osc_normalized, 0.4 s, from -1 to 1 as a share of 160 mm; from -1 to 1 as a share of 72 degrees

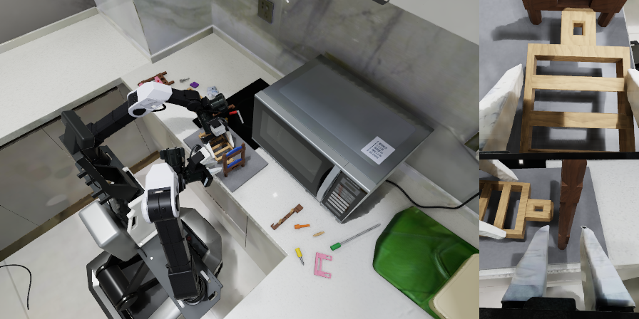R 318 -79 111, 89 -12 -45, -14 -99 -1, 29. L 400 -4 56, -12 -76 -64, -99 15 1, 84. Camera 37 -514 989, 35 39 -85, 74 -67 0

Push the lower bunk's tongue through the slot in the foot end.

[0.084, 0.003, -0.090, -0.002, -0.007, -0.006, 0.40, 0.000, 0.000, 0.000, 0.000, 0.000, 0.000, 0.16]
